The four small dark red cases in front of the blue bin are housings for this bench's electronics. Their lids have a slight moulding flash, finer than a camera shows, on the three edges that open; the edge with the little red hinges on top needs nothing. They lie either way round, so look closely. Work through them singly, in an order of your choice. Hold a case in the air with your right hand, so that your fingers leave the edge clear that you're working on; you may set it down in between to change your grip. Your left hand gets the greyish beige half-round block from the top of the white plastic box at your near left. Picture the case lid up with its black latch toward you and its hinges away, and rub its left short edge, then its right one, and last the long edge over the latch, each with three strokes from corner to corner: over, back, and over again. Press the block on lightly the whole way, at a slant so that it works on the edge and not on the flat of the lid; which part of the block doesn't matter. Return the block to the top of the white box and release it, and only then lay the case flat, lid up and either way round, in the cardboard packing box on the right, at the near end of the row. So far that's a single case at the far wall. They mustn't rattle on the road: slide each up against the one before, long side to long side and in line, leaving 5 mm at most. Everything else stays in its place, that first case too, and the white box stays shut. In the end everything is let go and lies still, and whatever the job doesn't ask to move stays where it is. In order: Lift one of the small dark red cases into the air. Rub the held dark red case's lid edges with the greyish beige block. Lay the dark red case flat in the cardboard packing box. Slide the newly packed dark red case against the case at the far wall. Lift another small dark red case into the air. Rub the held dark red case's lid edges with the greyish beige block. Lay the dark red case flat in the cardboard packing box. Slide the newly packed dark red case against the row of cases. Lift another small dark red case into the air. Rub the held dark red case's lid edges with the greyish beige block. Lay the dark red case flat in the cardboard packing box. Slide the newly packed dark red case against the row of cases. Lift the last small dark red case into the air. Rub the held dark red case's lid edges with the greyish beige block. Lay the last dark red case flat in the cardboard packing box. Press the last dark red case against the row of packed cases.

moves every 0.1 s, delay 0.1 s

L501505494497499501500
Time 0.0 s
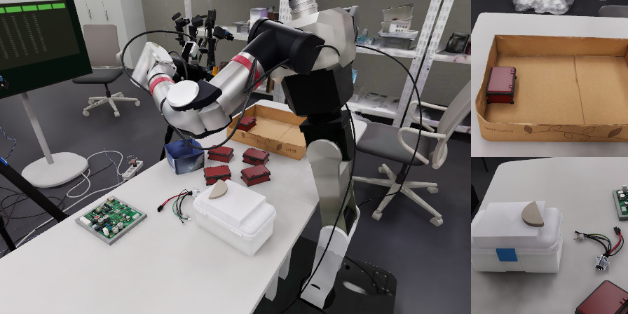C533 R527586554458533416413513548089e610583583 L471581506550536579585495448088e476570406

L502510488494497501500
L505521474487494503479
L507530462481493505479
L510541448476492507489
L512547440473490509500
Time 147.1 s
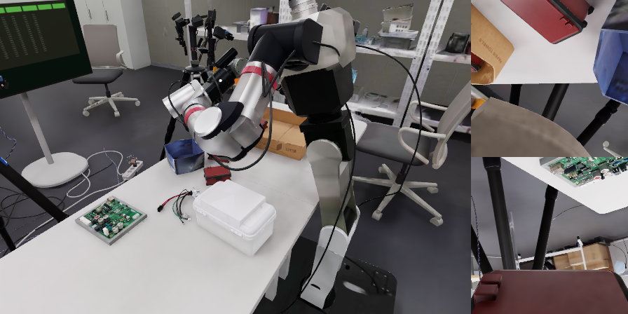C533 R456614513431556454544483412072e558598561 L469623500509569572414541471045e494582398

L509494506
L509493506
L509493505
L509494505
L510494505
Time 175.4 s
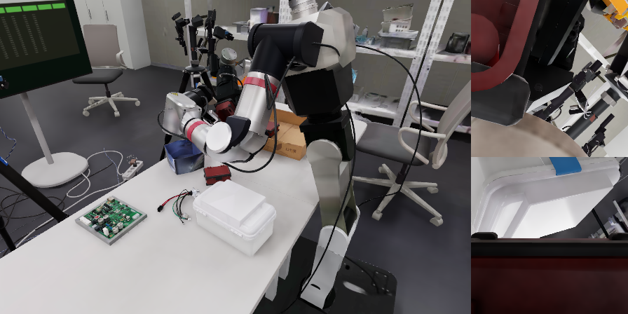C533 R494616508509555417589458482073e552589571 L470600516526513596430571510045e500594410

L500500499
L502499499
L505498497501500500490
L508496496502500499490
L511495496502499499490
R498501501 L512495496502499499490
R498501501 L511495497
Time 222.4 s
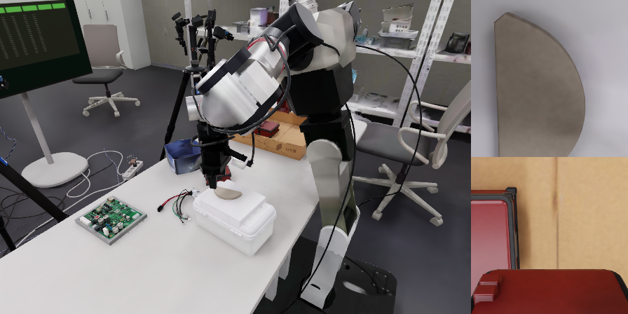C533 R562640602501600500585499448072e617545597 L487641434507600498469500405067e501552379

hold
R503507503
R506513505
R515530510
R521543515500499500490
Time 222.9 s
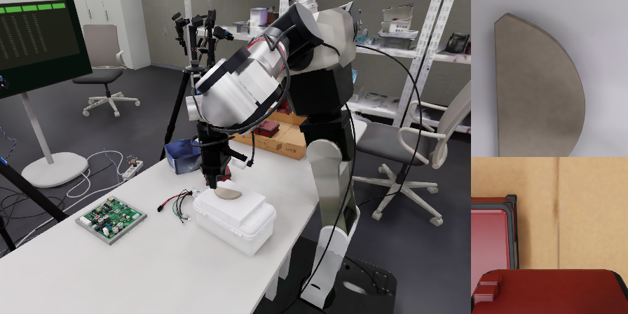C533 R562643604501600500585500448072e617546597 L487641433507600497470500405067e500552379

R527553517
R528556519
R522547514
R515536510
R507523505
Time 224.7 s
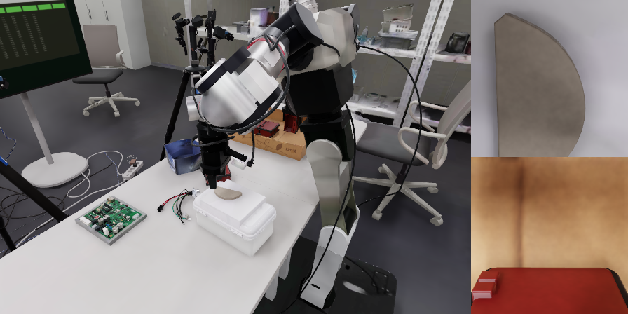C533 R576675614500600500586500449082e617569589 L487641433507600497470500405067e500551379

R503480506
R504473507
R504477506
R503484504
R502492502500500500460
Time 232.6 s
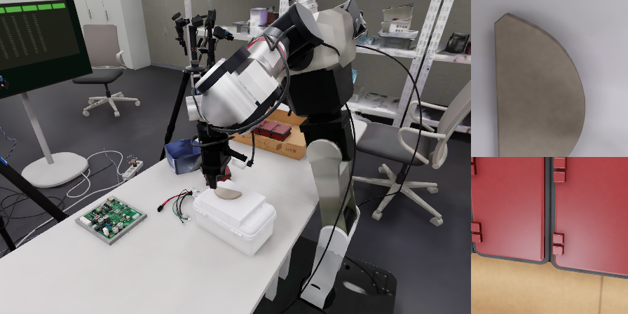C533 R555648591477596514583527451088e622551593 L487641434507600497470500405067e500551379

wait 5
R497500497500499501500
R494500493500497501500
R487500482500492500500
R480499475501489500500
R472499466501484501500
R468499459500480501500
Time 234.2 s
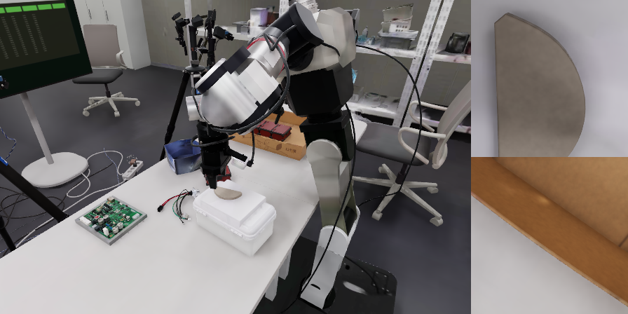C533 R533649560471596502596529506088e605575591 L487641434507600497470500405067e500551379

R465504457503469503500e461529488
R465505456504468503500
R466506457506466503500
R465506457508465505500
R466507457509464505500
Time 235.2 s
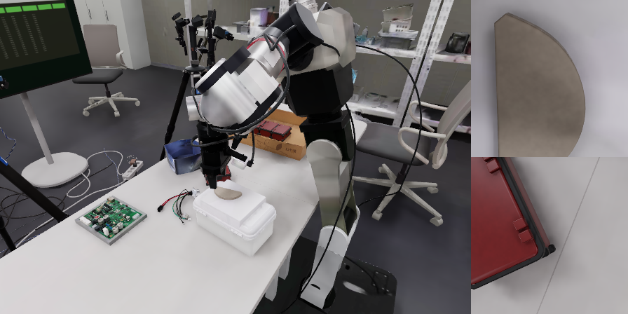C533 R498656514465593489511516598088e559591574 L487641434507600497470500405067e500551379

R476507471512474506500
R484505482509483504500
R489502487505489503500
R495502495503495501500
R498500498
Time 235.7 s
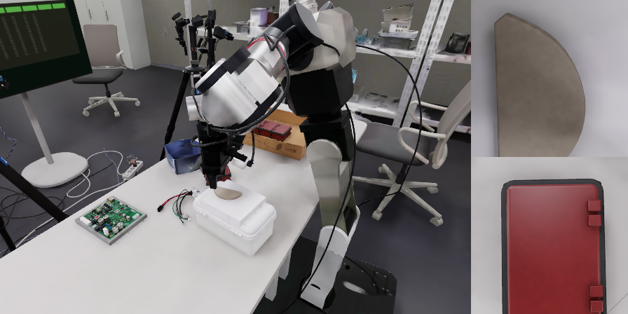C533 R490659503462592490476500597088e546590564 L487641434507600497470500405067e500551379

hold
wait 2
Re510510496
Re520519490
R501501498e524522486
Re526523483
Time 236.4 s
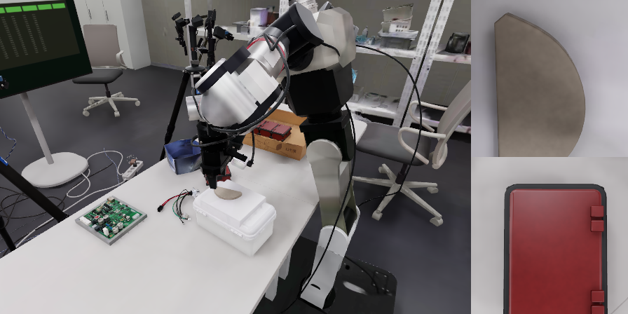C533 R489659502461592490474499597088e550593561 L487641434507600497470500405067e500551379

Re529523479
R501502503e531523475
R502502504e532522471
R502502505e532521468
R502502505e528517470
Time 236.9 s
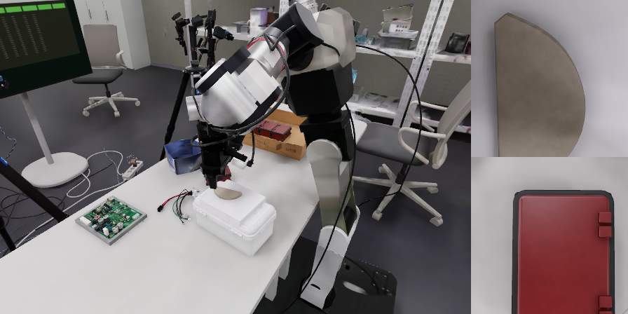C533 R489658501461591490474500597088e559602552 L487641434507600497470500405067e500551379

R502503506
R502503506
R502502505
R501501503
R500500502
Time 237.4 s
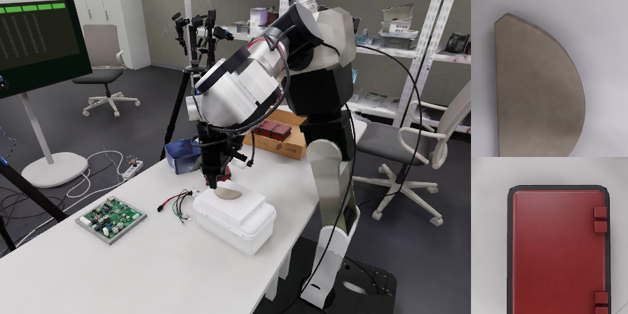C533 R489659502461592490475500597088e564605547 L487641434507600497470500405067e500551379

hold
hold
hold
hold
hold
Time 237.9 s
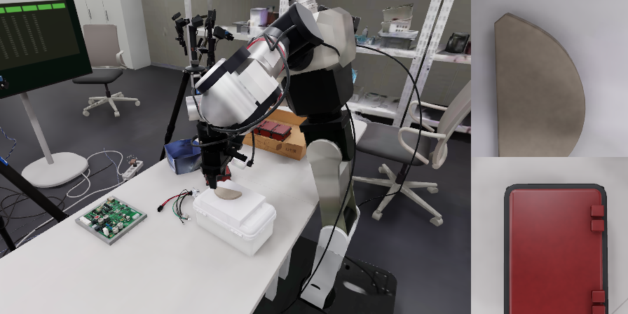C533 R489659502462592490475500597088e565605545 L487641434507600497470500405067e500552379

R498505500 L502502500
R497510499 L504505499501501501500
R492522499500499500500 L508511498502502503500
R488530498e483493505 L514516497502502503500e511505497
R488532499e479492505 L515517498501501502500e510507498
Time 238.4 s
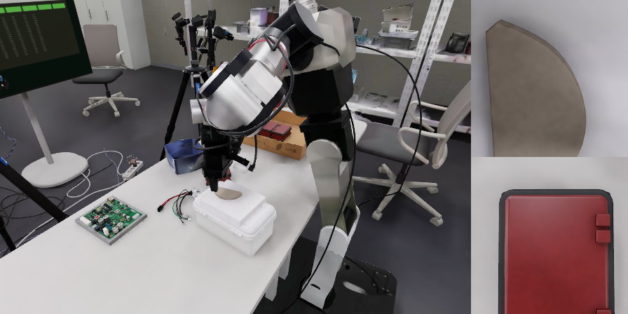C533 R487665501461592490475500597088e564605544 L488644433503600499468500405067e503553378

R487531501 L512516498501501502500
R489527498 L507516499
R491523497 L505515498
R492518498e483492498 L501512500
R494515498e483491500 L500510501
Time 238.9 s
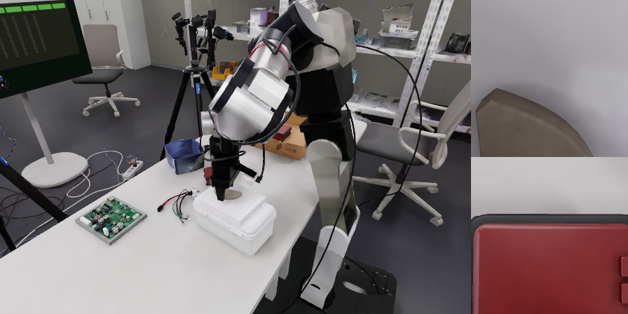C533 R481680500462592490475500597088e556602542 L493652432501600500467501406067e507557378

R494509501 L500506501
R498505500 L500503500
R499501499500499500460 L500501500500501501460
R500500500500499500460 L500500500500501501460
R499500501500500500460 L501500500500500500460
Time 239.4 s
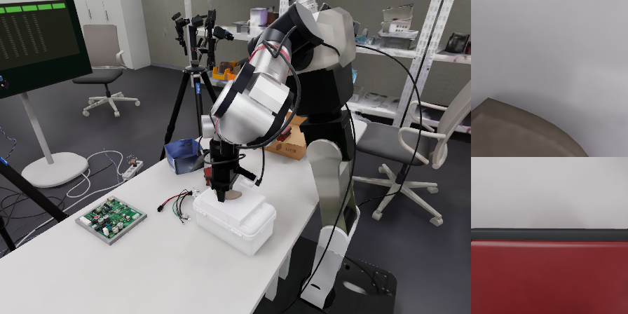C533 R480683500462592490474500596073e552600541 L492654432500600500466500406049e508559378

R499500501500500500460 L501500500500500499460
R499500501500500500460 L501500500500500500460
R500500500500500500460 L499500500500500501460
hold
hold
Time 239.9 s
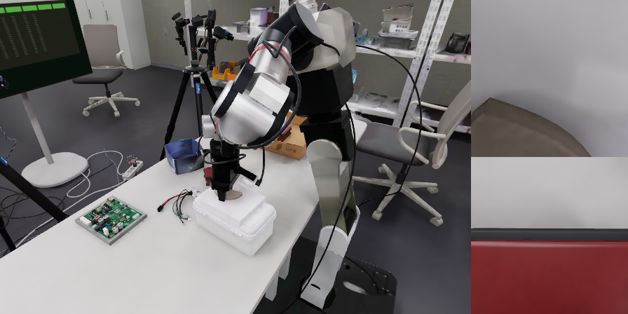C533 R480683500462592490474500596073e552600541 L492654432500600500466500406045e508559378

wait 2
R500494500 L500496500
R500488500 L500492500
R500472500499500499490 L497485502500500499490
R501460501498500497490e493491525 L495480505501500499490
R502455503493499492490e486485530 L483479518505500498490
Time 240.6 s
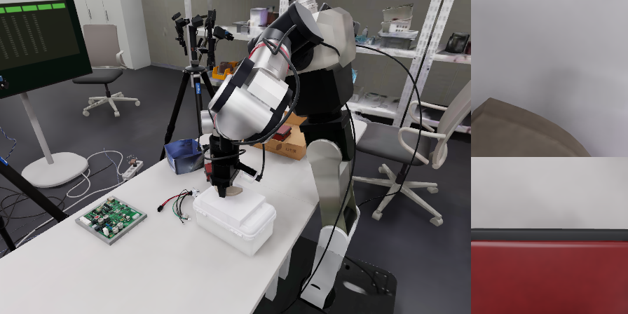C533 R481675500464593489474501596073e552599546 L492650433502600501467502406045e506557378

R505456505490497487490 L475480529508500495490
R507454508483496484490 L461474544514500494490
R510453508476495482490 L457469554518500493490
R511451512471495485490 L456465559522500494490
R511449511467495489490e505489529 L460463561525500493490
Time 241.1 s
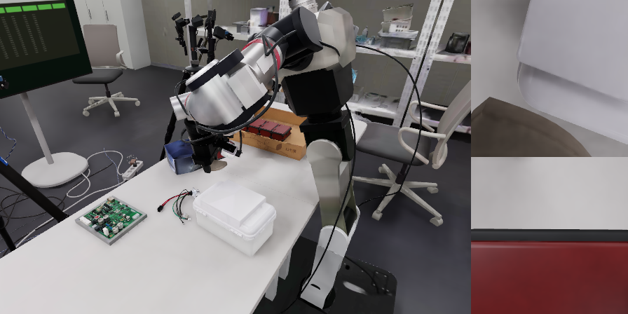C533 R486651503492590458471538588073e547592560 L478636454514596525468528409045e494554383

R512450513465497494490e515496525 L467462560527499494490
R512450513464498499490 L472460560528499494490
R513451512462500506490 L480460557529499495490
R512450512461503511490 L485458557531499496490
R512456511466505513490 L493457555532499496490
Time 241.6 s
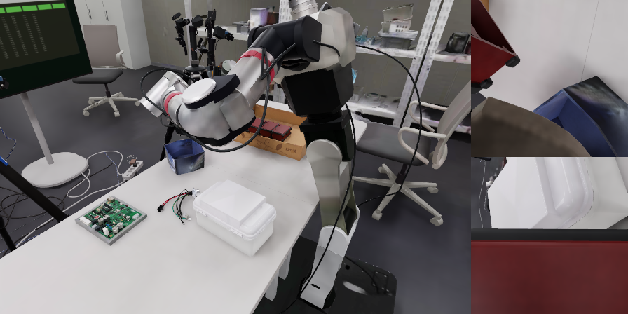C533 R492623508498544410465584541073e556593569 L464616485524569568474572436045e489567391

R510461510470506515490 L496455554533498496490
R508471507479505512490 L504457550532498497490
R506481504486504509490 L509458547531497497490
R503489502492502505490 L516468536526498497490
R501496500497501501490 L521478526520498498490
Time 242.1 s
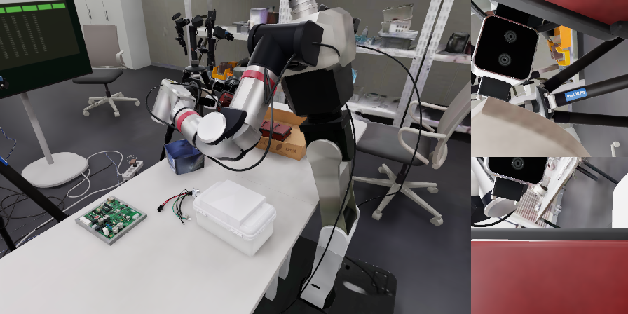C533 R496608512486503401449586509073e568599566 L465594511523519595479597485045e496587403

L521493513512498499490
L520502504506499499490
L513505500
L508503499
L503502499
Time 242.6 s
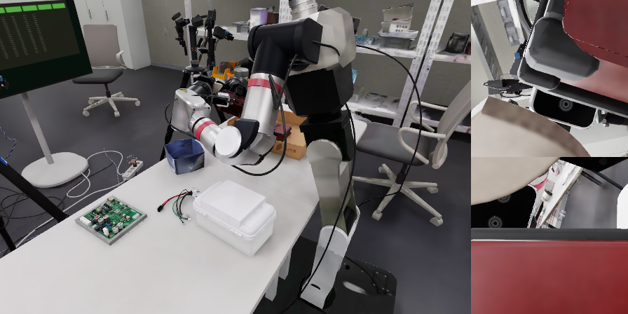C533 R496607512486501401449586508073e568599566 L474592516522503598481598501045e505595407

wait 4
R499499501
hold
hold
hold
R496498501
R494497501
R497498501
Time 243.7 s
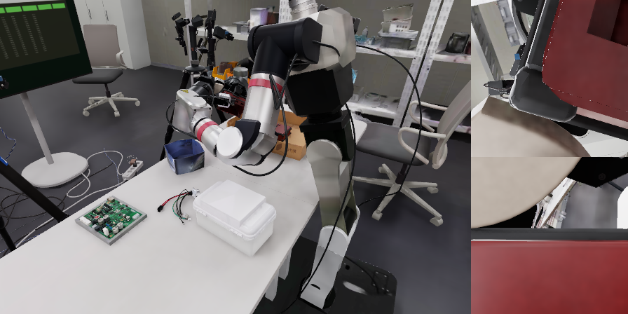C533 R495606512486501401449586508073e568599566 L475592516522503598481598501045e506595407

hold
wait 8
L499501500
L498503500
R500500500 L496506501
L495510501
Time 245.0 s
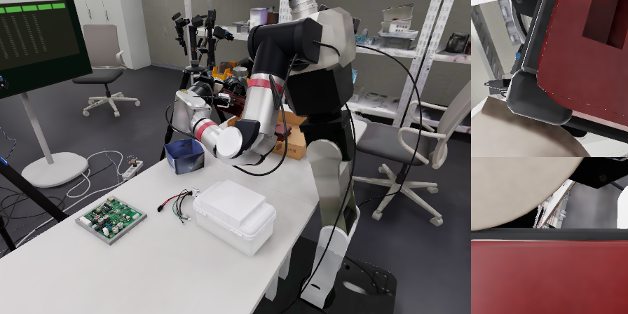C533 R495606513486501401449586508073e567599566 L474592516522503598481598501045e506595408

L494511500
L494511500
R501500499 L494511500500499500490
L494511500
L494511501
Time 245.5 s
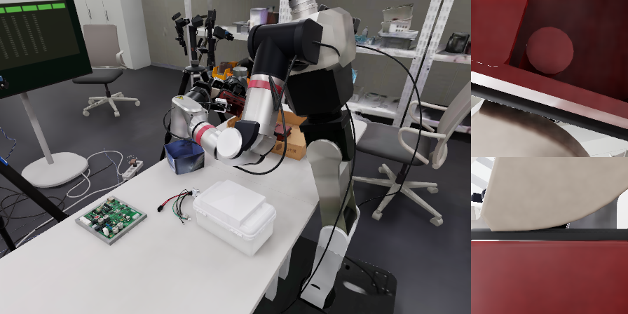C533 R495606513485501401449586508073e567599566 L471597516521503598481598502045e506596410

L494510501
L495510501500499500490
L494510501
L494510501
L494510501501499500490
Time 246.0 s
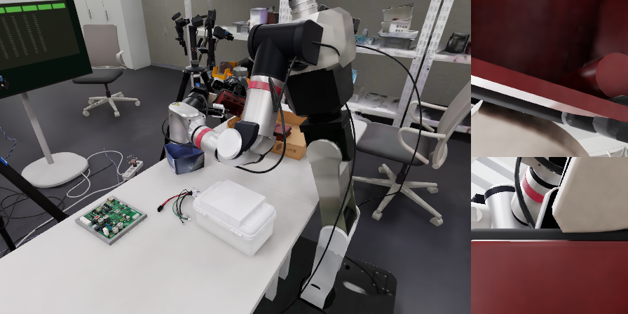C533 R495606512486501401449586508073e567599566 L468602516520502598481598502045e506598413

L494510500
L493510500
L495508500
L496505501
L498503500
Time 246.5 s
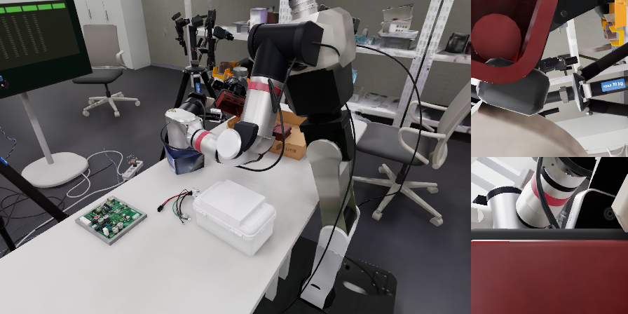C533 R495606512486501401449586508073e567599566 L466607516520501598481598503045e505599415

hold
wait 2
L500499500
L501497500
L502494499
L504491499
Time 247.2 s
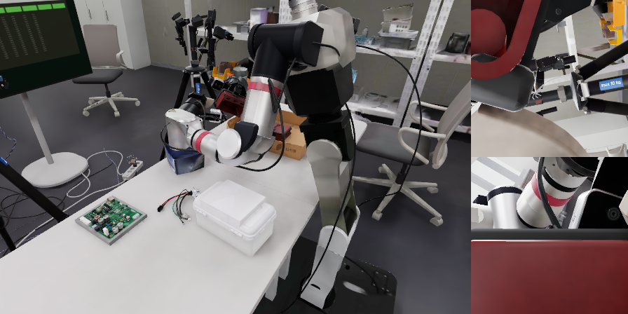C533 R495606512486501401449586508073e567599566 L466607516519502598481598502045e506599415

L505489499
L505489499501499500490
L505489499
L506490499
L506489499
